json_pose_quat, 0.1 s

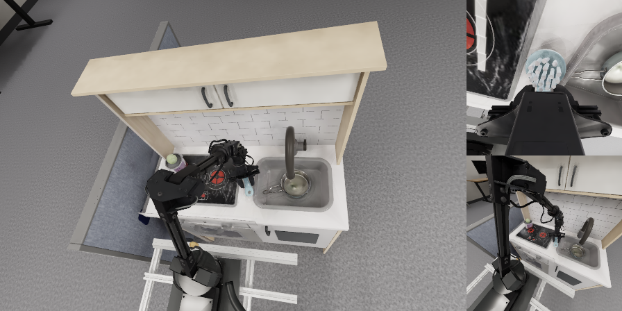R 280 -79 31, -29 -10 -95, 39 -92 -2, 21. Camera 5 -251 746, 44 28 -85, 15 -96 -24
{"arm": {"position": [0.280, -0.079, 0.031], "rotation": [0.021, 0.967, 0.200, -0.154], "gripper": 0.021}}

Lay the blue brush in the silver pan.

{"arm": {"position": [0.290, -0.113, 0.043], "rotation": [0.038, 0.962, 0.236, -0.134], "gripper": 0.000}}
